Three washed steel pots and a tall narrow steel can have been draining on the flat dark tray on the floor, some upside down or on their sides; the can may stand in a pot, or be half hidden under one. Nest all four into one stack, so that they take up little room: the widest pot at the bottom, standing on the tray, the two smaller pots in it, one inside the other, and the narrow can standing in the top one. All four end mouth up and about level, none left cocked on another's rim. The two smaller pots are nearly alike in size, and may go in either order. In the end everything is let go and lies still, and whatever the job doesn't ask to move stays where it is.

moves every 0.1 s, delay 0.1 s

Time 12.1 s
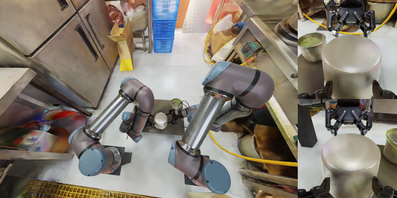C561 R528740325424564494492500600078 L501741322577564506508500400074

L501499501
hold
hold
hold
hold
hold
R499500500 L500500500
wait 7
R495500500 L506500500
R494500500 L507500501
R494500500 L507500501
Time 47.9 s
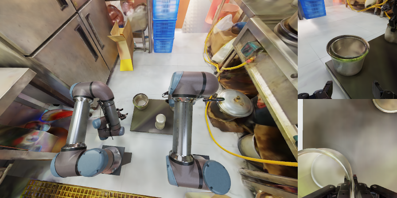C561 R549764377508600498401508510008 L424741349554561558573501431074

R499489500500500500494
R498480500500500500494
R486458502501500500494
R473438505
R451429507
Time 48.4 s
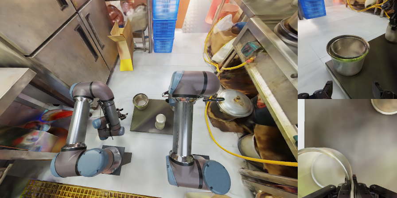C561 R547758377507600498401508510007 L424741349554561558573501431074

R432426509
R415433510
R404439511
R395448513
R390454513
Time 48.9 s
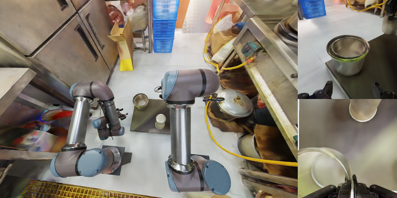C561 R528740380508600498401508510007 L424741349554561558573501431074

R386461514
R384466514
R382471514
R382476513
R381482512
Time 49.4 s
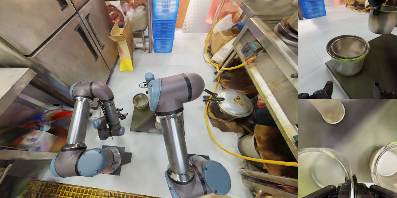C561 R494729385508600499401508510007 L424741349554561558573501431074

R381485512
R382491512
R383496512
R404501510
R424504507
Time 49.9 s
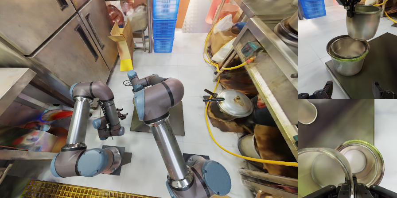C561 R459725390508600499401508510007 L424741349554561558573501431074

R450504504
R470503502
R484502501
R492501500
R496500500
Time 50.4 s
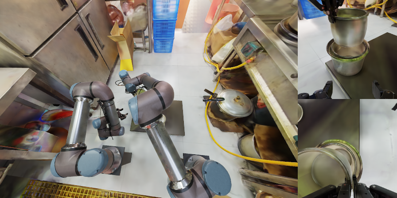C561 R444726391508600499401508510007 L424741349554561558573501431074

hold
hold
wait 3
R501503497
R501506495
R501519493499500499494
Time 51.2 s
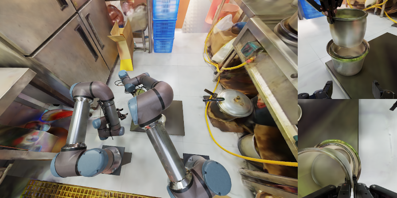C561 R443727391508600499401508510007 L424741349554561558573501431074

R500531492
R499546493
R500559494
R500554497
R499547499
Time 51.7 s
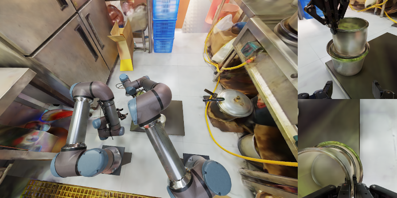C561 R443738389508600498401509509007 L424741349554561558573501431074

R500534500
R500523500
R500513500
R500507500
R500504500
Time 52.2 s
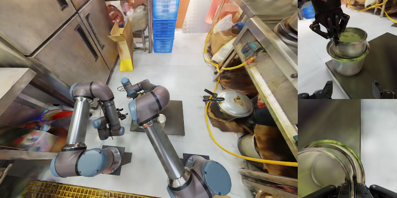C561 R443746389508600498401509509007 L424741349554561558573501431074

R500502500
hold
hold
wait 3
R500501500500500500520
R500501500500500500520
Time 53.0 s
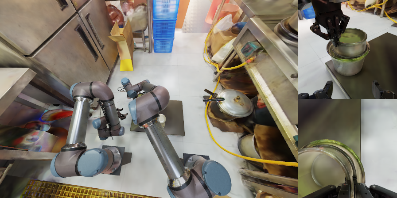C561 R443747389508600498401509509007 L424741349554561558573501431074

R500497500500500500520
R499492500500500500520
R501475499500501501510
R502459498499503502500
R515442490498511505500 L505494496500504499500
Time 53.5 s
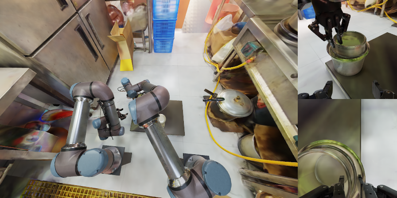C561 R443746389509600498401509510027 L424741349554561558573501431074

R529432482496518507500 L510487492500508499500
R550435469494525510506 L532480482500517498500
R567442458493531511506 L552475474500524498500
R581454450492534513510 L575481467501532497494
R590465443492536513510 L592488463501536497494
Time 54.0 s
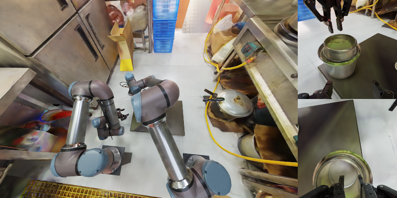C561 R454728382500600493404502528029 L430737345561561551564500423074

R595475440492537514508 L602500462501539496491
R598483437492538514507 L607509462501541496490
R599489436491538514507 L608520464501541496491
R599494436491538514506 L608529465501542496493
R599499436491538514508 L604536469501539497493
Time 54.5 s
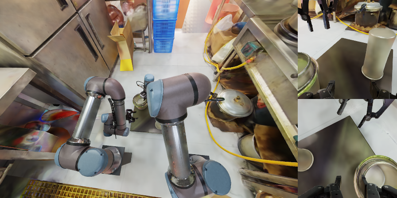C561 R482721364482598487422494563039 L460737334579558523529499404065

R598503436492538514507 L599542472501537497495
R597507436492538514507 L589540478500528498500
R597511436492538514507 L579536483500521498500
R595516436492538514507 L564528488500513499500
R594521436492538514506 L551521491500507499500
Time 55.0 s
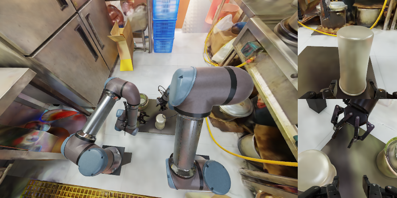C561 R512723345463592490454492588047 L488748326583555495495500400059

R588531437492538514507 L535514494500503500500
R583540438492538514507 L522508496
R559550447492535513506 L512505498
R538556456493531512506 L506503499
R506549471495523509500 L503502499
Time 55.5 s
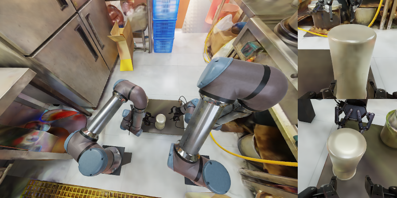C561 R539736325447585501496497600056 L499752324583555492491500400059

R482541483497516506500
R473529492498509504500
R470519497499505502500
R477511499
R485506500
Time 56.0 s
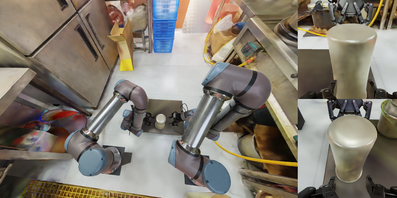C561 R535746321443582505509500600058 L500753324583555492491500400059

R492503500
R496501500
hold
hold
hold
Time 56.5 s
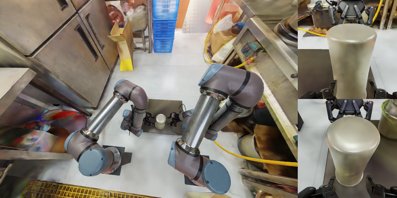C561 R532747321443582506510500600058 L499753324583555492491500400059

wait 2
R496500501 L504497501
R491501501 L509494501
R487501502 L514492501500501499500
R483501503500500501500 L519491501
R485493503 L516493501
R487486502 L513495501
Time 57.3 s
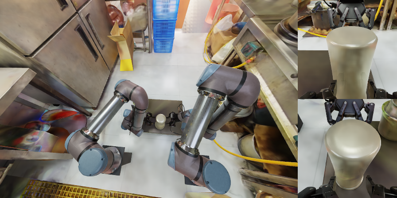C561 R529747322443582506510500600058 L502751324583555491490499400059

R486477502 L505497501
R484469502 L499498502
R476467502 L490498502
R470466503 L483499502
R463468503 L476500503
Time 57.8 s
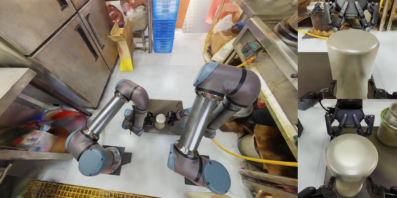C561 R524741322443582506510500600058 L503751324583554491490499401059

R459470503 L473501503
R455475503 L470503503
R452479504 L469504503
R449485504 L467506503
R447489505 L465508503
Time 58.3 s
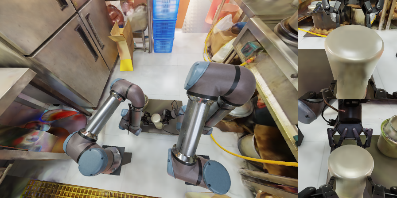C561 R512732323442582505510500600058 L495751325583554491490499401059

R445495506 L463511503
R444499506 L461513503
R449503505 L460514502
R454506504 L460514502
R469501503 L457513502
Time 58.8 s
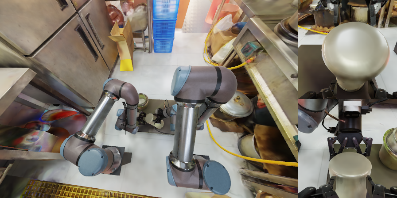C561 R496731325443582506510500600058 L484754327584554491490500401059

R483497502 L455513502
R501487500496501502500 L450516503
R516478499493502504500 L447517504
R531485499483505511496 L445524505
R543495498475507517500 L445531505
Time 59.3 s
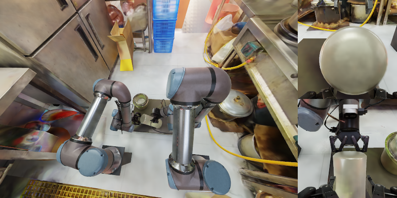C561 R492729325441580503511504599058 L468760328583554491490499401059

R548516498466510523492 L450540505501500502500
R550533499461512527492 L456547504501500504500
R547549499457513529491 L463553502501500506500
R543559498455514530492 L469557501501500508500
R536566498455514531492 L475552500500500507500
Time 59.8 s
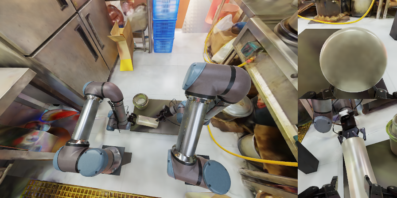C561 R505736324424563485515539591051 L455771329582557492490500401059

R530570497454514531493 L479546500500500506500
R517569495455514531492 L485533500500500504500
R506568493456513530493 L490522500
R497553493464511524495 L494513500
R491540493471509519495 L497507500
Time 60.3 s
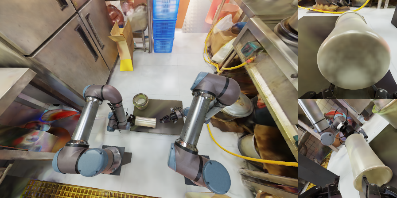C561 R513756323406525476506579561041 L449783330579561492490500401059

R491525495481506513500 L499504499
R494515497489504508500 L499503499
R497508499494502504500 L500502499
R499504500497501502500
hold
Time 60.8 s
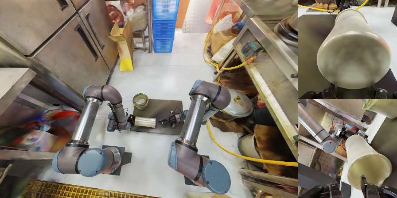C561 R510764321403507479497590544039 L449784330578562492490500401059

hold
hold
hold
hold
hold
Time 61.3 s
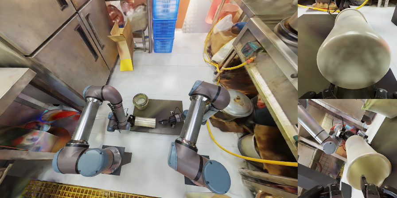C561 R510764322402506479497590543039 L449784330578562492490500401059

R492499497500500502500
R484498495501500504500
R471498491500500505500
R460498489500500505500
R456498488500500504500
R455498488
R500500500500500500500
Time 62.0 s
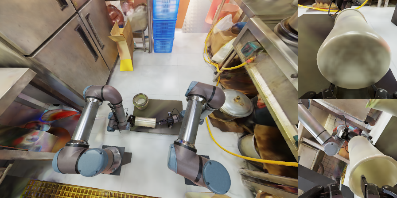C561 R503764320402502479493590543039 L449784330578562492490500401059

R500500500
hold
R498500500
R498500500
R498497500500500500462
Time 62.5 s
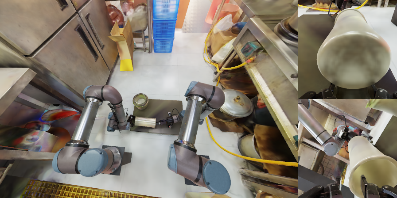C561 R503764320402502479493590543039 L449784330578561492490500401059

R498494500500500500462
R499493500498499497475
R499492502496497493475
R497493503493495488514
R494495504491494484530
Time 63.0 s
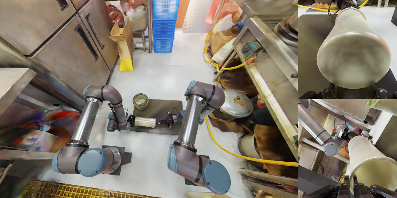C561 R502763320402504478495591541010 L449784330578562492490500401059

R485499501492495487527
R477502497494496490525
R475504495496498494511
R475504494498499496500
R481503495
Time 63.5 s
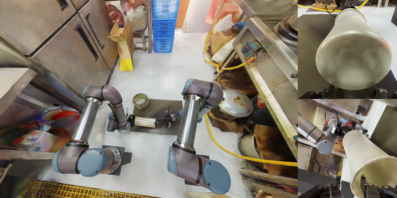C561 R497763320405514473504594534038 L449784330578562492490500401059

R487502496
R492500498500500500462
R496498498500500500462
R498496499500500500462
R499495499
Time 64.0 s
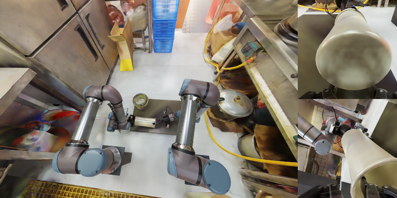C561 R494763319405515473505594534032 L449784330578562492490500401059

R500494500500500500476
R501493502500500500490
R500482503500500496490 L498500500
R499471503500500492491 L495500500
R493442506499500481491 L486499500500500501500
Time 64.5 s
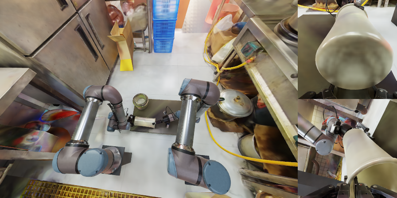C561 R493761319405516473506594533009 L449784330578561492490500401059

R488416507498500472492 L478497501500500502500
R482395512497500464493 L464484503501500508500
R477382515497500459493 L452472503501499513500
R472379521497501456493 L443458504501499513500
R468378525497501455493 L437447504501499512500
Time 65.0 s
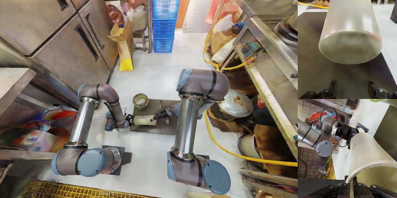C561 R489737322414541470532589531008 L441781331575565492490500401059

R463383533498501454493 L446453503501500508500
R460386540498501454493 L457461501500500505500
R456394550498501454493 L472475500500500503500
R453399558498501454493 L483485499
R450410567498501454493 L491492499
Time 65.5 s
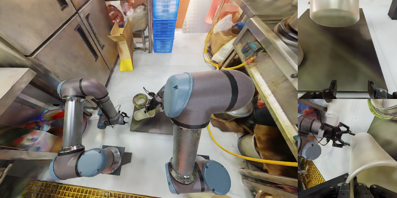C561 R478704332443575467570566527008 L427768332570571493490500400059

R448418574498501454493 L495496499
R446434582498501453493 L497499499
R445449587498500453493
R448471591498500458493
R451489593498500462493
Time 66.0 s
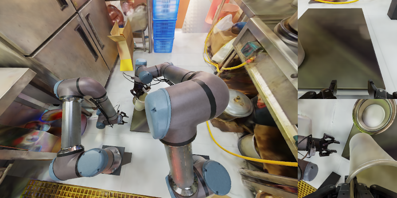C561 R462682355483592464593527525008 L425767332569572493490500400059

R463514584499500473493
R473534575499500482493
R484538554500500490493
R492537537500500495493
R498526521
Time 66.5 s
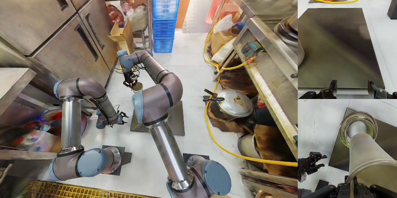C561 R451686380508592462597502524008 L425767332569572493490500400059

R501516512
R503508507
R503503504
R504500503
R504499502
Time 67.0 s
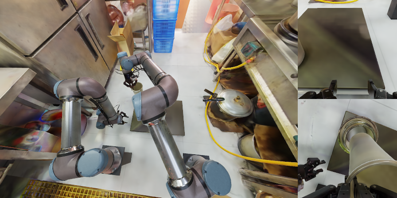C561 R449692383509592462597500524008 L425767332569572493490500400059

R504499502
R503499502
R502499501
hold
hold
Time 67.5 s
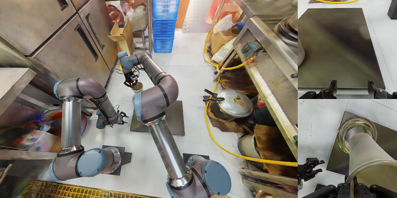C561 R450691384509592462597500524008 L425767332569572493490500400059

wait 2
R498503500
R497506501
R496521502
R495536502
R495554502
R497568501
R498573499
